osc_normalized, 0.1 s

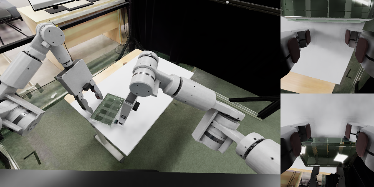R 457 82 30, 11 24 -96, -92 40 0, 101. L 534 278 26, -9 -22 -97, -93 37 1, 101. Base. Head 0 50. Camera 60 -1 717, 64 0 -77, 1 -100 1

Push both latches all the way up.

[0.005, 0.013, 0.019, 0.000, 0.000, 0.000, -1.00, -0.003, -0.013, 0.001, 0.000, 0.000, 0.000, -0.99, 0.000, 0.000, 0.000, 0.000, 0.000]
